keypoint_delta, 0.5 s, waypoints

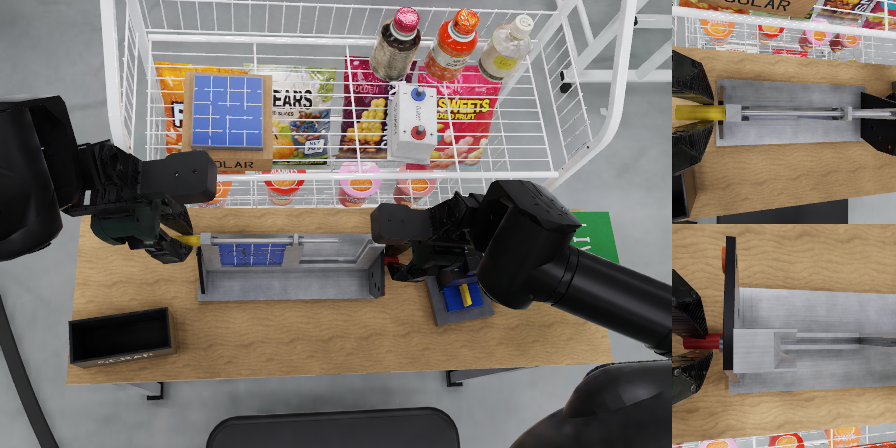R 225 916 254, -27 96 -2, -4 1 100, 14. L -92 797 239, 37 93 1, 4 -1 -100, 16. Camera 854, 13 94 32, 99 -14 0

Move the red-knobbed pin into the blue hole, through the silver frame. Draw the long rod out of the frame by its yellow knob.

R520500501499500513500500488 L500500500500500514501500486
